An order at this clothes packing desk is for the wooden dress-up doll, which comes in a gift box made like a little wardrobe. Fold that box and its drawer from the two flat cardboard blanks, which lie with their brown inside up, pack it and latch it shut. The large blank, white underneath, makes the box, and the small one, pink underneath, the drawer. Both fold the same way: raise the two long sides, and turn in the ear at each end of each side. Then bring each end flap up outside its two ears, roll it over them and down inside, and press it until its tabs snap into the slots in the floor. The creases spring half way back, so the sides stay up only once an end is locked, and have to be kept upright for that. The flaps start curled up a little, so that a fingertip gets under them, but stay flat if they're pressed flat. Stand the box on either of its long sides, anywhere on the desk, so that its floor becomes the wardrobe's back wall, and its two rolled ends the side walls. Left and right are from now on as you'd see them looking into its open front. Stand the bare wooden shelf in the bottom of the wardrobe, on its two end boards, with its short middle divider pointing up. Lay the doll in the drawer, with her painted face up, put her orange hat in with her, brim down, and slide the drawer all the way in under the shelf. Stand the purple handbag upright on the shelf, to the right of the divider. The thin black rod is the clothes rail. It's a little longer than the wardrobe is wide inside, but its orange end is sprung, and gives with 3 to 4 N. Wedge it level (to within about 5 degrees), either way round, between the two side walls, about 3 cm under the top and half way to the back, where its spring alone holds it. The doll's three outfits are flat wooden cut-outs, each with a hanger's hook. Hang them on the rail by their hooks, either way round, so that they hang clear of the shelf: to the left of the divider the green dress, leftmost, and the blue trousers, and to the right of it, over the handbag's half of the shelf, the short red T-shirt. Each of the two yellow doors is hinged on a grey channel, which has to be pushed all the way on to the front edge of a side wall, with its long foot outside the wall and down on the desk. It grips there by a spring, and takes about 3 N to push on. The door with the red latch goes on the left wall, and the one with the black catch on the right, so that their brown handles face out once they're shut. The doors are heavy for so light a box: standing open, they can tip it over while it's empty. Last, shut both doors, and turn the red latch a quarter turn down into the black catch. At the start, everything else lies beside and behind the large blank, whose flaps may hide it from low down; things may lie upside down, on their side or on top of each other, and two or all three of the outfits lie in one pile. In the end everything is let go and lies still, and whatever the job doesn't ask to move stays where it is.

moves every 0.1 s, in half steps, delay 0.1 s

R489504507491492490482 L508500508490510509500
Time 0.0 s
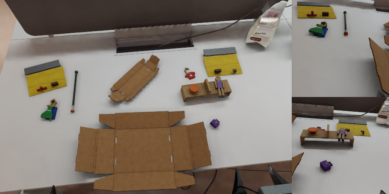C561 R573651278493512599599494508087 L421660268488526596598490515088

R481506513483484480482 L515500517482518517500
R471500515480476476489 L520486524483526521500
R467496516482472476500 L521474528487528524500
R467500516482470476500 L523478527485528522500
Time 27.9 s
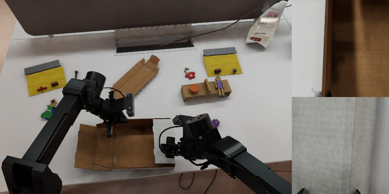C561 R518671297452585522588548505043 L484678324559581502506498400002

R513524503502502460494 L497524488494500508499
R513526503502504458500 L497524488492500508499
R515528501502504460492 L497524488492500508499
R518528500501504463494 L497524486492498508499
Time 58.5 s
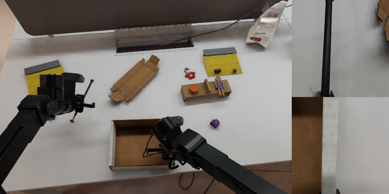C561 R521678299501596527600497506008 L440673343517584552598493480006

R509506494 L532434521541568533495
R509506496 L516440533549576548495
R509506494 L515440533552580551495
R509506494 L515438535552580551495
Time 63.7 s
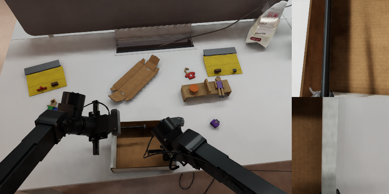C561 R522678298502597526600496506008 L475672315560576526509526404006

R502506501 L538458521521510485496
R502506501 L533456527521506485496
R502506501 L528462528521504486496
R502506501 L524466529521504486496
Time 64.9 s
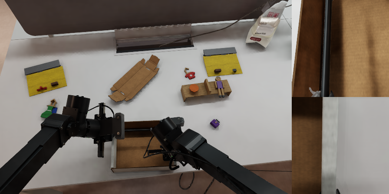C561 R522678298502597526600496506008 L480673314566571525506528404006

R502506501 L512478522513500495495
R502506501 L506480517511500495495
R502506501 L503482512507500496495
R502506500 L502484508
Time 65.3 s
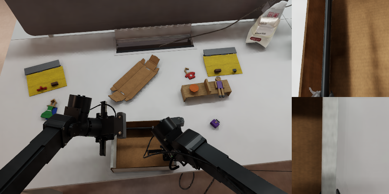C561 R522678298502597526600496506008 L481672316567569527505532405006

R502506500 L501486506
R502506501 L503488503
R502506501 L502492501
R502506501 L502494500
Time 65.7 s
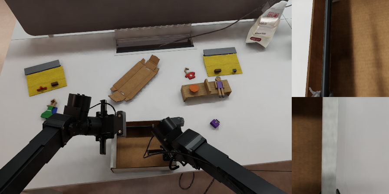C561 R522678298502597526600496506008 L482671317567568528506533406006

R502506501 L502496500
R502506501
R502506501
R502506501
R502506500 L529500501
R502506501 L560500500500498498495
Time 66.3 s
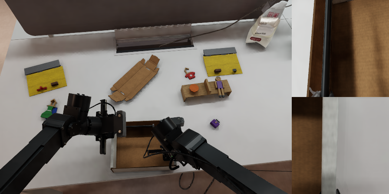C561 R522678298502597526600496506008 L482671317568568528506534406006

R502506501 L550502502
R502506501 L549510504498494499495
R502506501 L553516507497492497495
R502506500 L543514506500494498495
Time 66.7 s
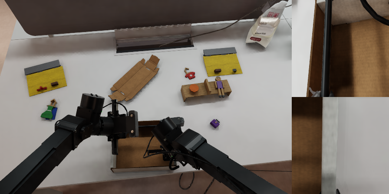C561 R522678298502597526600496506008 L491669317569566529507534406006

R502506500 L520522505500496490495
R502506501 L500534506500496482495
R502506501 L491540504500498475495
R502506501 L493534504501500471495
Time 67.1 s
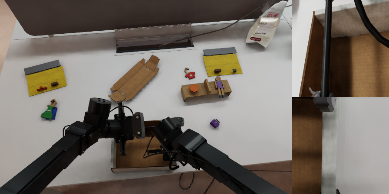C561 R522678298502597526600496506008 L497673317575559530512533406006

R502506501 L489522505501500481495
R502506501 L482514502501500489495
R502506500 L476510502
R502506501 L470512503
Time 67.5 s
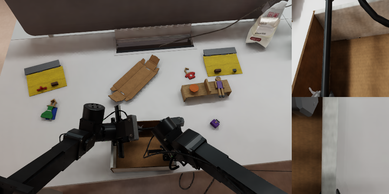C561 R522678298502597526600496507008 L497675316582549529514532406006

R502506501 L464516505499494504495
R504506501 L462518505498494507495
R506506500 L467516508500494506495
R508506498 L475516508500492506495
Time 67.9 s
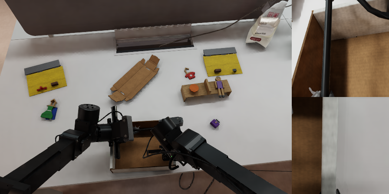C561 R521678298501597526600496508008 L494675315584547528514531406006

R508506498 L480520511499492515495
R510506500 L480526511499492523495
R510506500 L480532511499492527495
R510506500 L480534511499490529495
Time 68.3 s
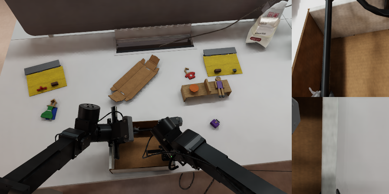C561 R520678298501596526600497509008 L494676315582551527512531406006

R510506500501504496493 L480534511499490529495
R512506499501504496493 L480534511499492529495
R512506499501504496493 L478534512499492529495
R512506499499504494493 L478536512499492529495
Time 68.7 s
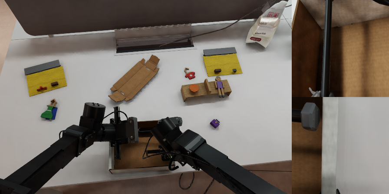C561 R520678298500596527600497509008 L494678315576559527509532406006

R512506499499506494493 L478536512499492531495
R512506499499506494493 L478536512499494531495
R512506499499504494493 L480530509499494523495
R514506499499504494493 L479524507499494515495
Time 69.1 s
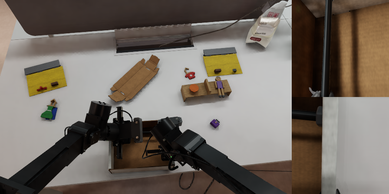C561 R520678298500596527600498509008 L494682316567569527505532406006

R514506499500504494493 L485520508500494510495
R514506499500504494493 L491520506500494510495
R514506499499504494493 L494520508500494510495
R514506499499504494493 L498518507500496510495
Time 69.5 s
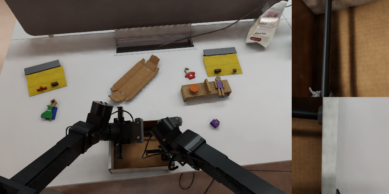C561 R520678298500596527600498509008 L494682316565570528505533406006

R514506499499504494493 L500518508500496508495
R514506499499504494493 L500518508500494508495
R512506497499504494493 L500516506500496506495
R512506497499504494493 L499514504500496506495
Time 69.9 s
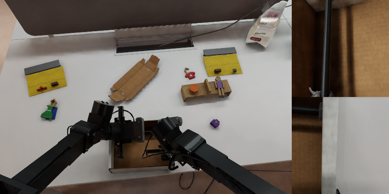C561 R520678298500596527600498508008 L494683317564571529505533406006

R514506499499504494493 L499514502
R514506499499504494493 L499514502
R512506497499504494493 L499514502
R512506497499504494493 L499514502
R512506497499504494493 L499512502
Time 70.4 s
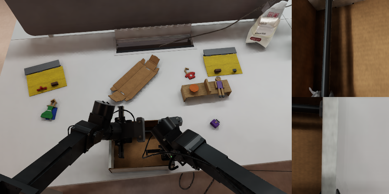C561 R520678298500596527600498508008 L494683317563572529506534406006

R514506499499502494493 L498510500
R514506499499502494493 L498506499
R512506497499504494493 L498506499
R512506497499504496493 L498506499
R512506497499504494493 L498504499
R512506497499504494493 L498504499
R512506497499504494493 L498504499
R512506499499504494493
R514506499499502494493
R514506499499502494493
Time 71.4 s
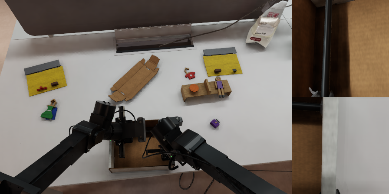C561 R520678298500596527600498508008 L494684318562573530506534406006

R512506497499504494493
R512506497499504496493 L489502499
R512506497499504494493 L479502499
R512506497499504494493 L481502497
R512506497499504494493 L485496498499500496495
R514506499499504494493 L486492501499496494495
R514506499499504494493 L487488505500496492495
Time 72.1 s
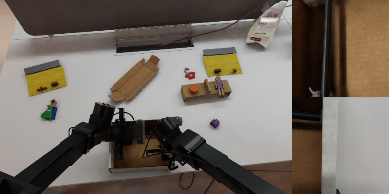C561 R520678298500596527600498508008 L494685316563572528504534406006

R514506497499504494493 L487484507502496491495
R514506497499504494493 L488482509502496493495
R514506497499504494493 L488484509
R514506497499504494493 L494486510
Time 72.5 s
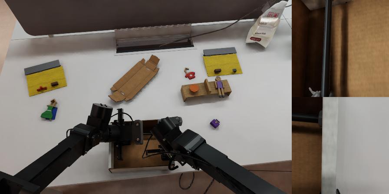C561 R520678298500596527600498508008 L494685316567569528505533406006

R514506497499504494493 L498486509
R514506497499504494493 L502486510
R512506497499504494493 L507486511
R514506497499504494493 L506486509
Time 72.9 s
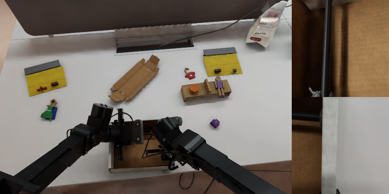C561 R520678298500596527600498508008 L494685316566570528506533406006

R514506499499504494493 L502486510
R514506499499504494493 L502484510501498498514
R514506497499504494493 L502484510503498497509
R514506497499504494493 L502484510503498497506
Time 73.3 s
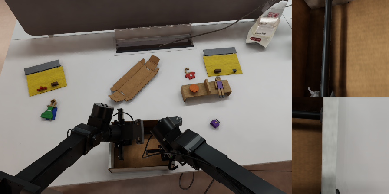C561 R520678298500596527600498508008 L494685316565570528507532405011

R514506497499502494493 L502484510
R514506497499502494493 L502486510
R512506497499502494493 L502486508
R512506497499502494493 L503488505
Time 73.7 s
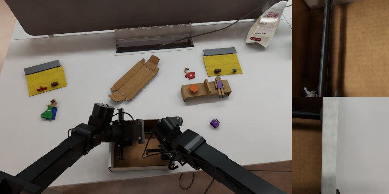C561 R520678298500596527600498507008 L494685316565570528507531405015

R514506497499502494493 L503490503
R514506497499502494493 L500494502
R514506497499502494493 L499504494
R514506497499502494493 L500504494
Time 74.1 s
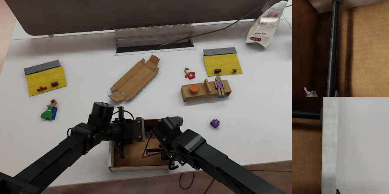C561 R520678298500596527600498506008 L494683317566569530508534406015

R514506497499502494493 L501502496
R511506495499502494493 L499502496
R511506495499502494493 L499502496
R514506497499502494493 L501502496
R514506497499502494493
R514506497499502494493
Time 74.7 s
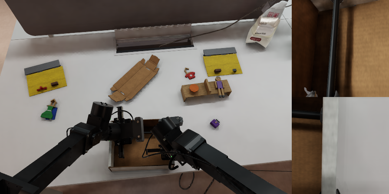C561 R520678298500596527600498506008 L494683317566569530508533406015

R514506497499502494493
R514506497499502494493
R513506495499502494493 L501506496500506500500
R513506495499502494493 L500510492500510500500
R514506497499502494493 L500508494500508500500
R514506497498502492493 L500510498
R514506497498502492493 L500508500498502500491
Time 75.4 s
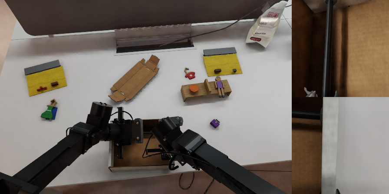C561 R520678298500596527600498506008 L494683316567569528505534406015

R514506497499502494493 L500508500498500500491
R514506497499502494493 L500506500
R514506497499502494493 L500508500
R513506495499502494493 L500506500
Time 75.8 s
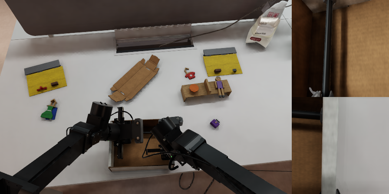C561 R520678298500596527600498506008 L494683316567569528504534406006

R513506495499502494493 L500506500
R514506497499502494493 L500506500500500502506
R514506497498502492493 L500504500
R514506497499502494493 L496502499
R514506497499502494493 L489498499
R514506497499502494493 L485490499
R514506497499502494493 L481482499
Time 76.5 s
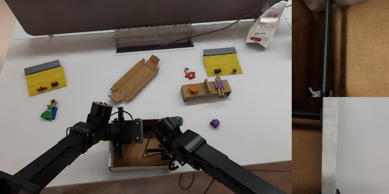C561 R520678298500596527600498506008 L494684316568568527504533406006

R513506495499502494493 L483476496
R513506495499502494493 L485470499
R514506497498504492493 L487466505
R516506496498504492493 L487464507
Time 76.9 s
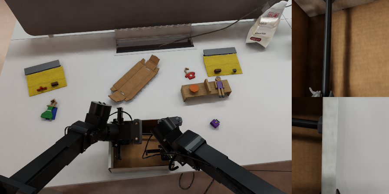C561 R520678298499596528600498508008 L493682315568569525502532405006

R516506496498504492493 L485472508
R516506496498504492493 L486482510
R516506496498504492493 L486490510503496503500
R516506496499504494493 L484490510503496503500
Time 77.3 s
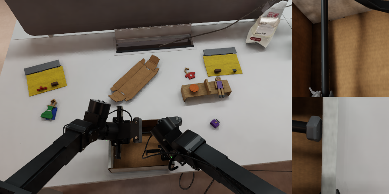C561 R520678298500596528600498508008 L494679314569568524502532405006

R516506496499504494493 L484492510503496503500
R516506496499504494493 L484492510503494503500
R516506496498504492493 L488494509503496503500
R516506496498504492493 L491496506
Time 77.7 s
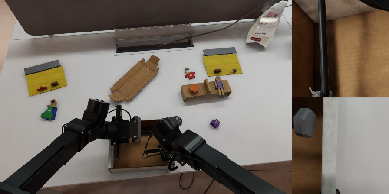C561 R520678298500596528600498508008 L493678315569568525503532405006

R516506496499504494493 L493500504
R516506496499504494493 L495500503
R516506496499504494493 L497500503
R516506496496504493493 L497502503
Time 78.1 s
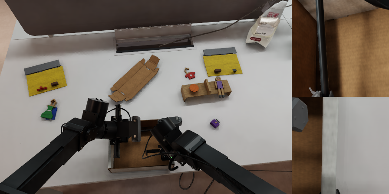C561 R520678298499596528600498508008 L492677315568569525503532405006

R516506496496504493493
R515506494498504492493
R515506494499504494493
R515506494499504494493
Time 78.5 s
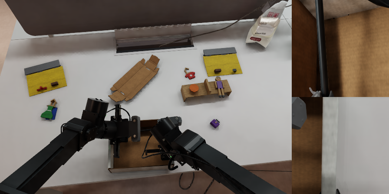C561 R520678298500596527600498508008 L492678315568569526503532405006

R515506494497504495493
R513506495497504495493
R515506494497504495493
R515506494498504492493 L502496500
R515506494498504492493 L503494497
R516506496497504495493 L512494497
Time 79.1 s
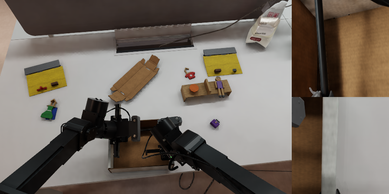C561 R520678298499596528600498508008 L492677316568569526503533406006

R516506496497504495493 L520494497
R515506494497504495493 L526494498
R515506494498504492493 L526494498
R515506494498504492493 L525494494
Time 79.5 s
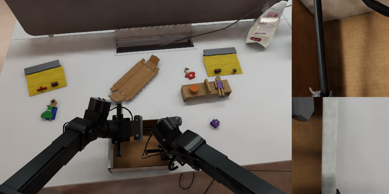C561 R520678298499596528600498508008 L493677316566570528503534406006

R515506494497504495493 L525486484497504495500
R516506496497504495493 L523474478496504493500
R515506494497504495493 L521478478496504493500
R515506494498504492493 L522484480496506493500
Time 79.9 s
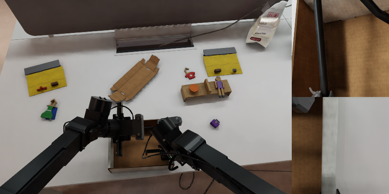C561 R520678298499596528600498508008 L493675317564571530505535406006

R515506494498504492493 L522496480496506493500
R515506494497504495493 L522498480496506493500
R515506494497504495493 L522496482496506493500
R515506494497504495493 L521494485496506493500
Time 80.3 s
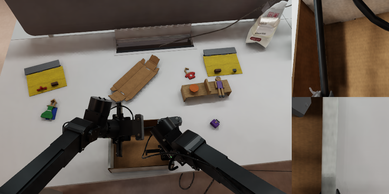C561 R520678298499596528600498508008 L493674316564571530505535406006

R515506494498504492493 L519494487496506493500
R515506494498504492493 L514494490497506495500
R515506494497504495493 L509496494
R515506494497504495493 L505498497
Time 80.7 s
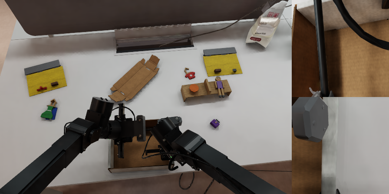C561 R520678298499596528600498508008 L495674315566570527504533406006

R515506494497504495493
R516506496498504492493
R515506494498504492493
R515506494497504495493
R515506494497504495493
R513506495497504495493
R516506496498504492493 L495508505
R516506496498504492493 L490512511
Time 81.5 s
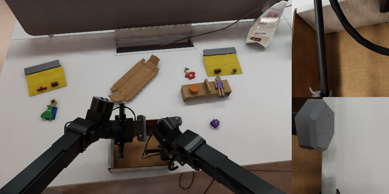C561 R520678298499596528600498508008 L496673314567569527504533406006

R515506494497504495493 L484512510
R515506494497504495493 L479506505
R515506494497504495493 L476502502
R515506494498504492493 L475504500
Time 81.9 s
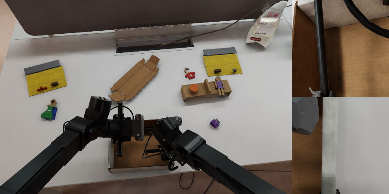C561 R520678298499596528600498508008 L494675316567569527503533406006

R515506494498504492493 L483502498
R515506494497504495493 L489502499
R516506496497504495493 L490510500
R515506494497504495493 L490518502
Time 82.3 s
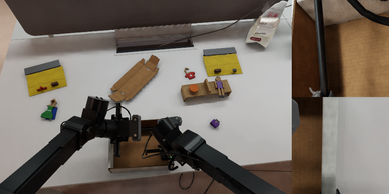C561 R520678298499596528600498508008 L493675315568569526502533406006

R515506494498504492493 L491524504
R515506494498504492493 L489528507
R515506494497504495493 L489532507
R515506494497504495493 L489530507
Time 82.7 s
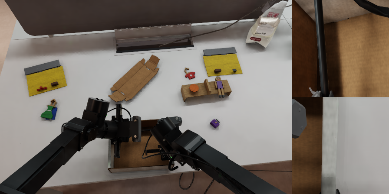C561 R520678298499596528600498508008 L493677315569568525502533406006

R515506494497504495493 L489524505
R515506494498504492493 L489516505
R516506496498504492493 L486514503499496504500
R515506494497504495493 L493514504499496504500
